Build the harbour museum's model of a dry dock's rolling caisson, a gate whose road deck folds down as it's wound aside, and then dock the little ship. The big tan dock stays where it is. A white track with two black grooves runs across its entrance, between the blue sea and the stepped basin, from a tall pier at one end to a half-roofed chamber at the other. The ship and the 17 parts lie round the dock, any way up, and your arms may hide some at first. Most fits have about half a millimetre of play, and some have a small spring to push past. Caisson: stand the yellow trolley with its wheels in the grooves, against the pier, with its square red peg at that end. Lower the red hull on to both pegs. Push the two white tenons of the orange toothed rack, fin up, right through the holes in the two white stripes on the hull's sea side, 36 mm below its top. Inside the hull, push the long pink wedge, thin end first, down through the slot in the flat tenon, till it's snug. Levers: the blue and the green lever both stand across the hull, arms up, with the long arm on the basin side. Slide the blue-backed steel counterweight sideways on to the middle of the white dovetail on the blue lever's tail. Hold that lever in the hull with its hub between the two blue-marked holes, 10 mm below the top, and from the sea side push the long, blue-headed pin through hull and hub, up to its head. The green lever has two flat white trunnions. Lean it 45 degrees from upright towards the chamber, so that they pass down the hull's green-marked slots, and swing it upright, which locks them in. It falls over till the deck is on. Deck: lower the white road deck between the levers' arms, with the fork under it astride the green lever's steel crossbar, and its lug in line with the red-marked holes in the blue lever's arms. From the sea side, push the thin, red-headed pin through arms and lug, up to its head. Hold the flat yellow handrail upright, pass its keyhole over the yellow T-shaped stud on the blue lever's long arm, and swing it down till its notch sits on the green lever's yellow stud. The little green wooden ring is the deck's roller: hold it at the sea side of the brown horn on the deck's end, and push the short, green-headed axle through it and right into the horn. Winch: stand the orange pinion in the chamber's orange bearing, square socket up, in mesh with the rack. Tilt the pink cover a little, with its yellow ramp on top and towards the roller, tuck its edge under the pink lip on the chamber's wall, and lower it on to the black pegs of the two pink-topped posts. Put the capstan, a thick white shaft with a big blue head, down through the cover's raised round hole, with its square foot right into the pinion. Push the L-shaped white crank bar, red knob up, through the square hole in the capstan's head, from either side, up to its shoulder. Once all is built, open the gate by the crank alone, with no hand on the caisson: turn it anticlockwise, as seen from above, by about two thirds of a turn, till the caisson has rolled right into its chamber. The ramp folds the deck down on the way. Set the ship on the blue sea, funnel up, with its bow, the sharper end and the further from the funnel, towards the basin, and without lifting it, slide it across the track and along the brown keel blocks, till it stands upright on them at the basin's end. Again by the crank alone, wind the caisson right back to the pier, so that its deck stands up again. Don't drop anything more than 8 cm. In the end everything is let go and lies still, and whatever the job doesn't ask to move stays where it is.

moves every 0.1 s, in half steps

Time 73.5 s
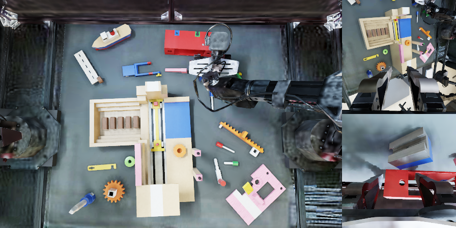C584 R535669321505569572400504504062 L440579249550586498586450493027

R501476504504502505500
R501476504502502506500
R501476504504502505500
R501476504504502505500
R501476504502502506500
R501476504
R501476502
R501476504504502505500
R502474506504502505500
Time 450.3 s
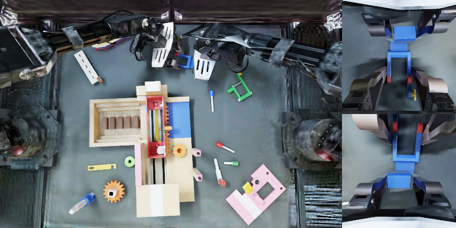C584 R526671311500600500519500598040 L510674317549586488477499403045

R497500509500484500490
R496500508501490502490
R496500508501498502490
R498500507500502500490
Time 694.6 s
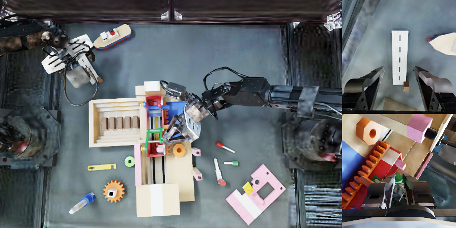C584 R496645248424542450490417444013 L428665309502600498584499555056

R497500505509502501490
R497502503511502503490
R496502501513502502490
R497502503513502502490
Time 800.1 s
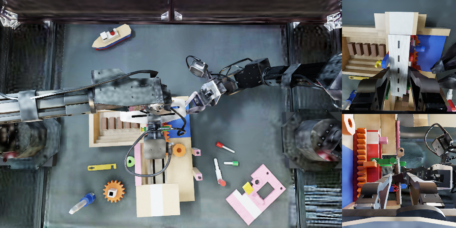C584 R505640266412494453506400502027 L488643263489599491599511507028

R529484562520536504500
R535472541526528508500
R536462520531518511500
R532462481532500513500
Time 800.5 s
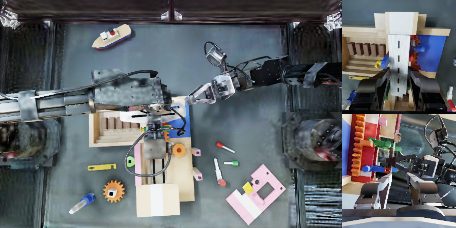C584 R511635274406495467510402484027 L488643263489599491599511507028

R527464455532488513500
R523472437530478513500
R521476430527472512500
R523482425527468512500
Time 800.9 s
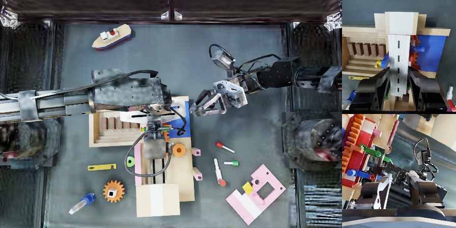C584 R516628264411494455523409465027 L488643263489599491599511507028

R525482422527468512500
R528486425527468512500
R528492425527468510500
R531500428527466510500
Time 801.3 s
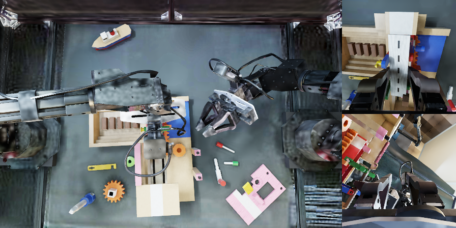C584 R521624252421497438538419455027 L488643263489599491599511507028

R530504431526466508500
R530510433523466507500
R529514435525466506500
R530520439525464506500
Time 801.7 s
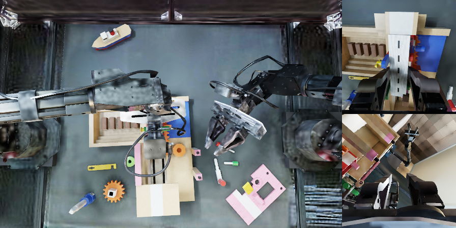C584 R527626241436504423552429453027 L488643263489599491599511507028

R530520444526464508500
R530522450526464508500
R530522452526464508500
R530522458524464509500
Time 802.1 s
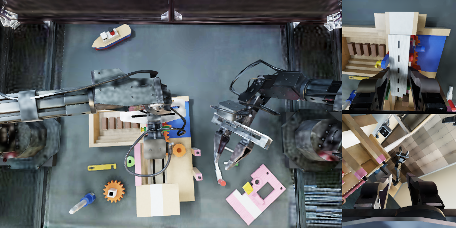C584 R533630232453514413566439455027 L488643263489599491599511507028

R531522460524464509500
R532524464524464509500
R533526468524464509500
R533526472524464509500
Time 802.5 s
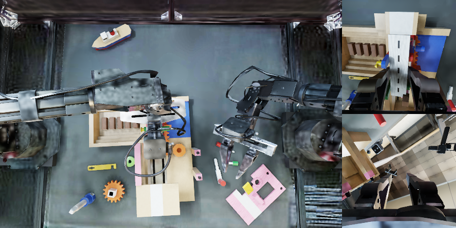C584 R541634226472525407578450463027 L488643263489599491599511507028

R532526477524464509500
R533526480522462509500
R531526485522464509500
R518518490515476506500
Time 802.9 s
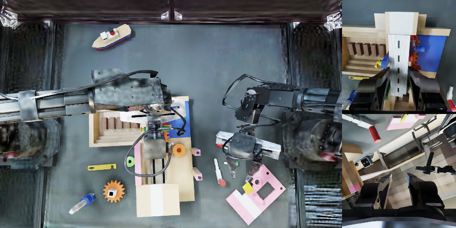C584 R547638223489535407587458474027 L488643263489599491599511507028

R515516493512480504500
R513518496513480506500
R513518496513478506500
R507512496509484503500
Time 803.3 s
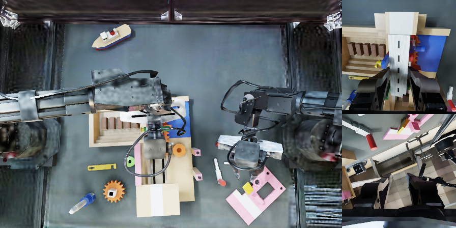C584 R551640222500542409591463483027 L488643263489599491599511507028

R504510499509488503500
R504512499509488503500
R504512499510486505500
R506512498508484504500
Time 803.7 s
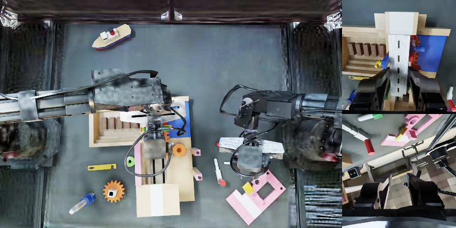C584 R554642222507547412594466490027 L488643263489599491599511507028

R504512501508486504500
R500508500505490503500
R495504497
R493502498
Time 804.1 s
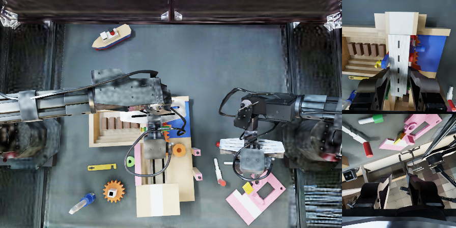C584 R555643222511550414595468494027 L488643263489599491599511507028

R493502498
R493502498
R493502498
R493502498
R493502498
R495504497
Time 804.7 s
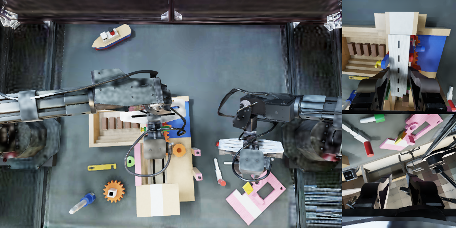C584 R554643222511550414595469494027 L488643263489599491599511507028

R497502499
hold
hold
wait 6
R509510503508488504500
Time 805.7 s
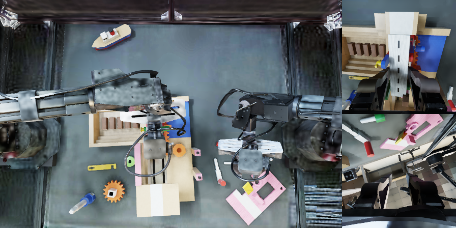C584 R554644222512550414595469495027 L488643263489599491599511507028

R521520506515474508500
R527526510520464510500
R527528512520462510500
R525526517520460510500
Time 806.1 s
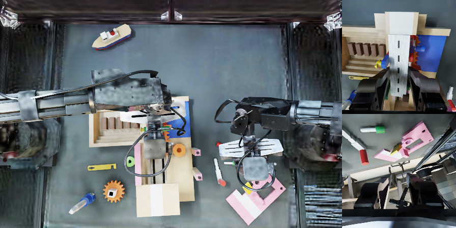C584 R558648223525560424596473511027 L488643263489599491599511507028

R523526520518460511500
R518524523518460511500
R519522525520462510500
R516520528520460510500
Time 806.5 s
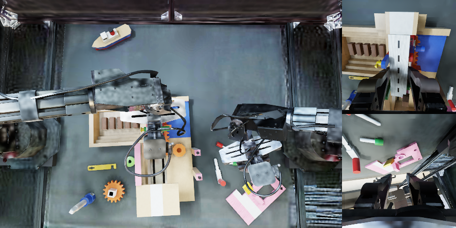C584 R561651226536568436593477528027 L488643263489599491599511507028

R513518532518460511500
R509516533518460511500
R507516534518460511500
R501516534518458511500
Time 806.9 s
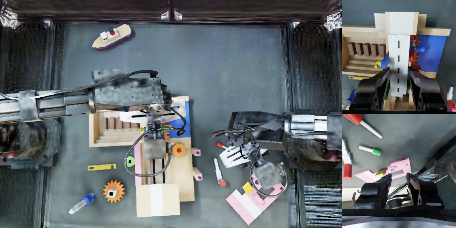C584 R563654231545577454586479547027 L488643263489599491599511507028

R497516535518458511500
R491514535516458511500
R484514535516458511500
R475516534515458512500
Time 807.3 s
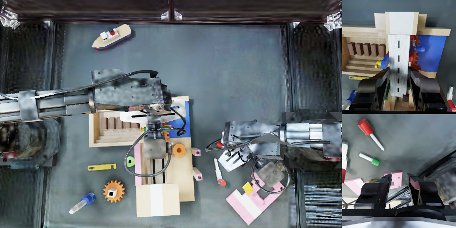C584 R562657237548583473573479565027 L488643263489599491599511507028

R471516533515458512500
R466516530511460513500
R460514530509460514500
R455512523503462516500
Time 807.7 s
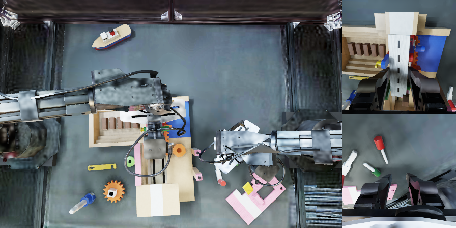C584 R555660242545589491555480581027 L488643263489599491599511507028

R453510518497464516500
R460506511491474516500
R462504506486482515500
R468502504484490514500
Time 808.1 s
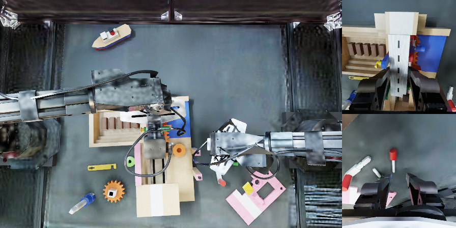C584 R549662242539592493543489590027 L488643263489599491599511507028

R470502506485494511500
R479508507490496508500
R483510506494498506500
R487512506495500504500
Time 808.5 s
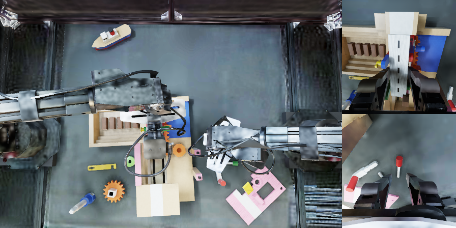C584 R544663242535593486540499592027 L488643263489599491599511507028

R492508507
R492508509
R494510508
R494510508
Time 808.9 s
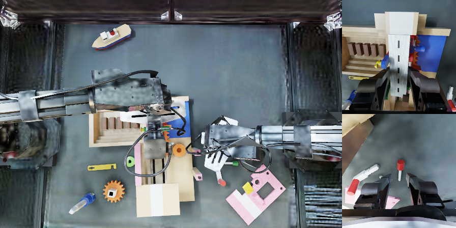C584 R543665242534593485541500591027 L488643263489599491599511507028

R494506508
R497502509
R499500509
R499498509
R499498509
R499498509
R499498509
R499498509
R499498509
R499498509
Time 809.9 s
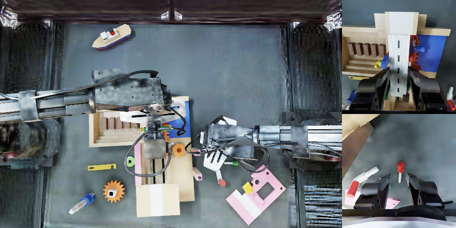C584 R543666242534593485541500591027 L487643263489599491599511507028

R499498509
R499498504
hold
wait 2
R499506503
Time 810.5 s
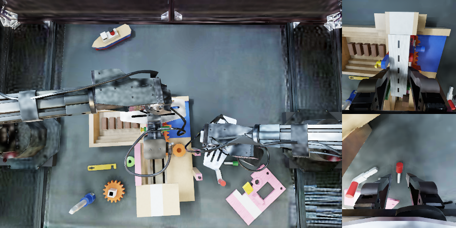C584 R543666243534593485541500591027 L487643263489599491599511507028

R496512501501502502500
R498520501
R500522500
R501524502500504500500
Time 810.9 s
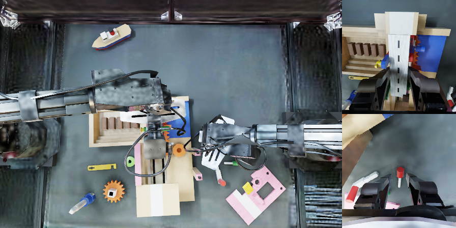C584 R541669243532594485541501591027 L487643263489599491599511507028

R503522501
R506518500
R510516499
R510516499
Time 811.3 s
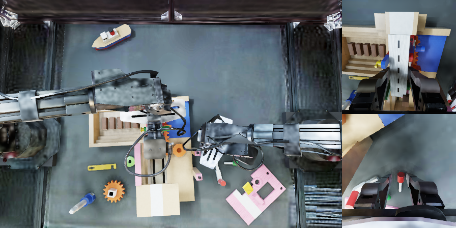C584 R540671243531594485542501591027 L487643263489599491599511507028

R512516498
R514516497
R514516497
R512514498
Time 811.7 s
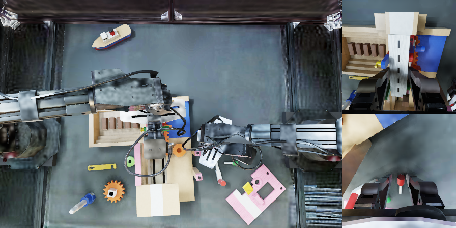C584 R540672243530594485542501591027 L487643263489599491599511507028

R512510498
R514508497
R514508497
R514508497
R512506498
R512506498
R514506497
R514506497
R512506498
R513506500
R514506497
R514506497
R512506498
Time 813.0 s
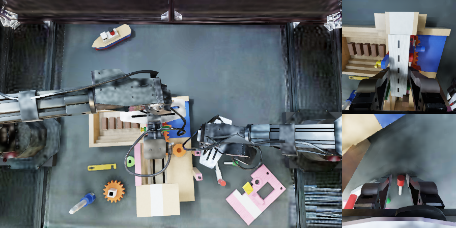C584 R541673243531594485542501591027 L487643263489599491599511507028

R510504499
R506504500
R506502498
R506502498
R506502498
R504502501
R504502501
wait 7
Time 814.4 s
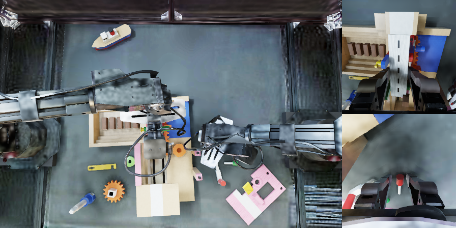C584 R542673243532593485542500591027 L487643263489599491599511507028

R500500500502500499472
R500500500500500500472
R500500500500500500486
R500500500500500500487
R498500501500500500487
R500500500500500500487
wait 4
R502490499
R502482499
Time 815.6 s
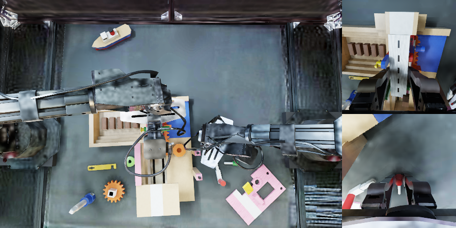C584 R542673243532593485542500591013 L487643263489599491599511507028

R504472501
R504466501
R504462501
R509460501
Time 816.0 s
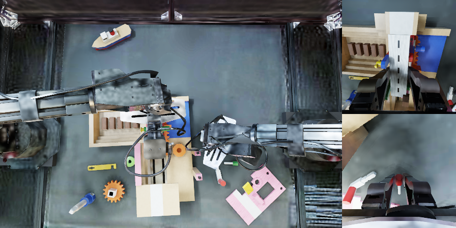C584 R543669243533593484542500591013 L487643263489599491599511507028

R516454503
R519448506
R522446508
R522448508
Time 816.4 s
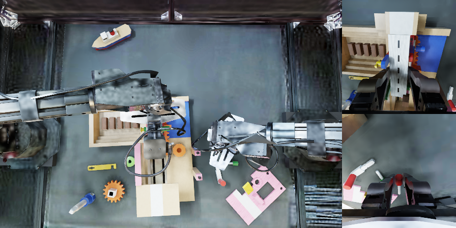C584 R546662243533593484542500591013 L487643263489599491599511507028

R518458504
R514466504
R508478504
R503488503
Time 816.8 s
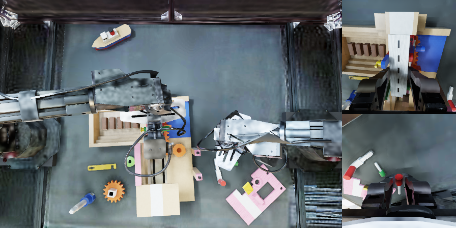C584 R549657244533593484542500591013 L487643263489599491599511507028

R501494504
R501494502
R501494502
R499494503
R499492503
R498492501
R498494501
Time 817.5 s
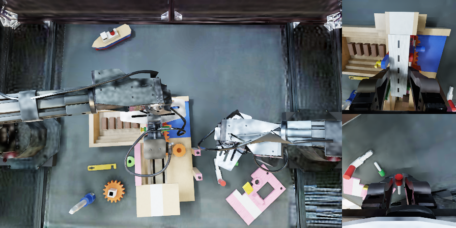C584 R549656244533593484542500591013 L487643263489599491599511507028

R499496503
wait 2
R498496501
R498496501
R498496501
hold
R504494501499508498490
R508490499497516497490
R511488501494528496490
R513488500492534494490
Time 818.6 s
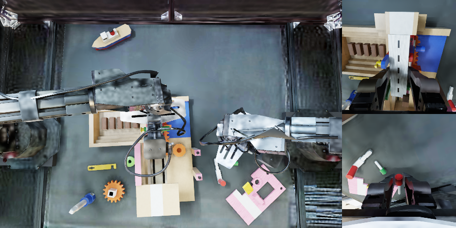C584 R550655244532592479552501585013 L487643263489599491599511507028

R511488501492538494490
R510488499491542492490
R509488497493542492490
R508488497493542492490
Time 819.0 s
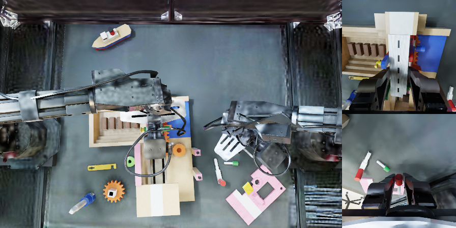C584 R552652244529590468573501569013 L487643263489599491599511507028

R506486498493542492490
R504486499490542491490
R502486499490542491490
R502486499492542490490
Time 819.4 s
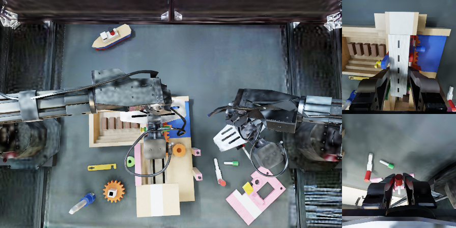C584 R552650244525587458588498547013 L487643263489599491599511507028

R498486501492542490490
R496488501492540488490
R494490502492540488490
R495490504492542488490
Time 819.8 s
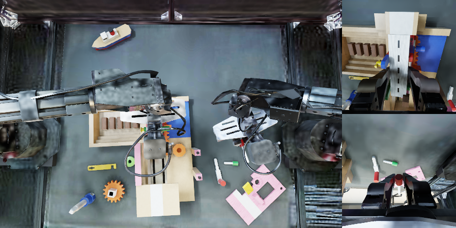C584 R552648245519584449597492524013 L487644263489599491599511507028

R493490504491542486490
R492488507491540486490
R490490508491540486490
R486492509491540486490
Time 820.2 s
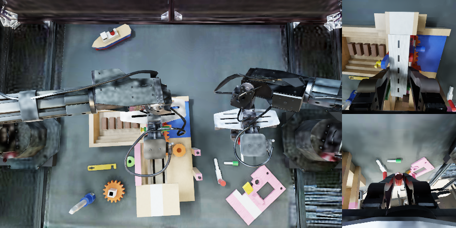C584 R551646247513581442599484499013 L487644263489599491599511507028

R485494511490540484490
R485494511490540484490
R484494514490540484490
R480494515490540484490
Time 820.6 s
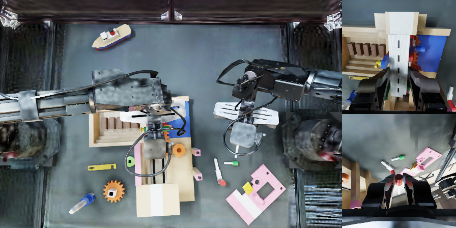C584 R549645249506577437593472475013 L487644263489599491599511507028

R480494515489536485490
R478494516490532489490
R481494513493526492490
R482494515493526492490
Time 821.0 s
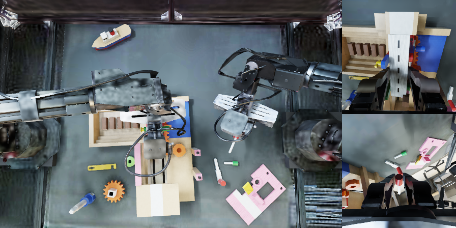C584 R548644251500574433584463460013 L487644263489599491599511507028

R480494515492526490490
R480494517492526490490
R483494512494516496490
R485496507496506501490
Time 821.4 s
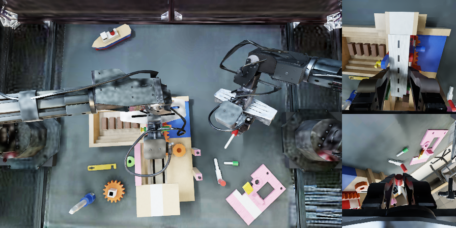C584 R547643253497572431576457451013 L487644263489599491599511507028

R487498504
R488498502
R487498504
R489498504
R489498504
R489498504
R489498504
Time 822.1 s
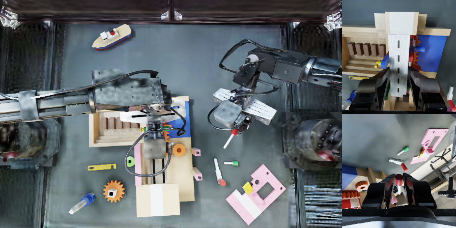C584 R546643253496572430575457451013 L487644263489599491599511507028

R492500503
R496500501
hold
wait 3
R494498508496514493490
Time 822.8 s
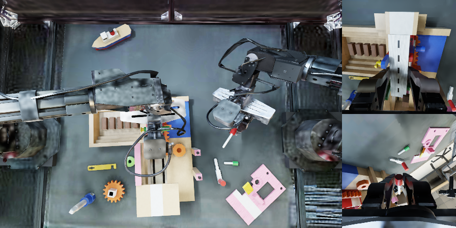C584 R545643253495571430575456450013 L487644263489599491599511507028

R488494515492526488490
R488492521490536482490
R489490523487538481490
R489490523487536481490
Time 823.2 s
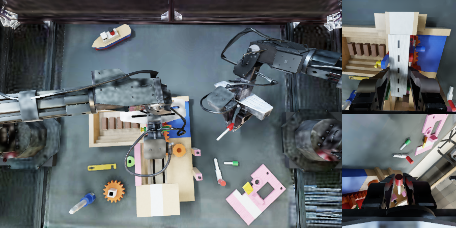C584 R543642257488568428558446439013 L487644263489599491599511507028

R487492525487536481490
R486494526487536481490
R486496528487536479490
R484498528487534479490
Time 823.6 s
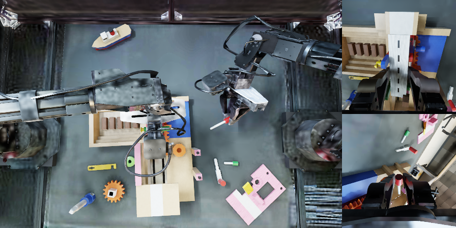C584 R541641261481565426538436434013 L487644263489599491599511507028

R485502530484534478490
R477504533483532480490
R469502534481532481490
R460500530476528485490
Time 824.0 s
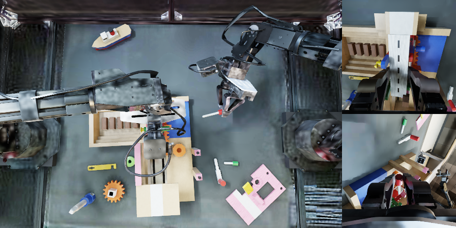C584 R536642267473559424512424437013 L487644263489599491599511507028

R454498526475524489490
R450494521473518496490
R446492516475514500490
R449492513477512501490
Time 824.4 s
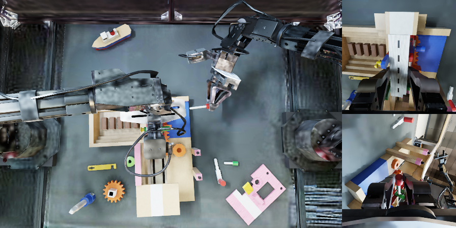C584 R528642271465547419502414449013 L487644263489599491599511507028

R455490511480510503490
R472492505489506504490
R475494502492502503490
R473494503492502503490
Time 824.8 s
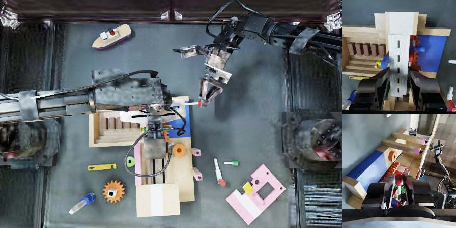C584 R523641273462541417501411455013 L487644263489599491599511507028

R479494501494502502490
R482496496
R481498494
R478498492
